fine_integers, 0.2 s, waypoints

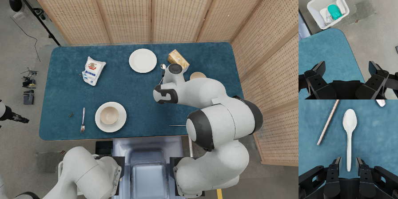R 480 -120 48, -1 3 -100, -3 -100 -3, 30. L 262 704 192, -1 0 -100, 32 95 0, 85. Camera 72 4 1107, 32 -1 -95, 1 -100 1
47996,-12019,4824,-31133,523,149,3011,26224,70388,19220,-5125,-30925,59,8496

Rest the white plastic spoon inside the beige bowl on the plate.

49026,-12122,4374,-31316,608,42,3012,26193,70407,19205,-5105,-30931,-11,8493
